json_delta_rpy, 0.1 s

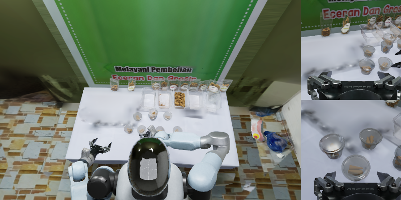R 433 75 81, 46 45 -77, 70 -72 0, 94. L 297 328 245, 78 -23 -59, -27 -96 1, 104. Camera -86 -18 1441, 51 3 -86, 3 -100 -2

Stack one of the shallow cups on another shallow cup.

{"right": {"position": {"x": 7.0, "y": 6.9, "z": -11.6}, "rotation": {"roll": 0.3, "pitch": -0.1, "yaw": 0.1}, "grip": 0.85}}
